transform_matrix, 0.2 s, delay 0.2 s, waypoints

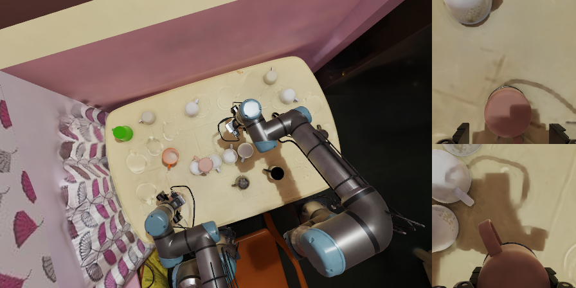R 560 -35 88, 0 0 -100, 96 29 0, 69. L 302 387 94, 0 0 -100, -95 -31 0, 87. Camera 453 134 1162, 4 -3 -100, -32 -95 1
right matrix: -0.289 0.957 -0.004 0.560 0.957 0.289 -0.001 -0.035 0.001 -0.004 -1.000 0.088; gripper: 0.069
left matrix: 0.314 -0.950 0.002 0.302 -0.950 -0.314 0.002 0.387 -0.001 -0.002 -1.000 0.094; gripper: 0.087

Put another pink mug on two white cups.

right matrix: -0.626 0.780 0.005 0.426 0.780 0.626 -0.003 0.015 -0.006 0.002 -1.000 0.100; gripper: 0.039
left matrix: 0.342 -0.940 0.000 0.300 -0.940 -0.342 0.002 0.389 -0.002 -0.001 -1.000 0.090
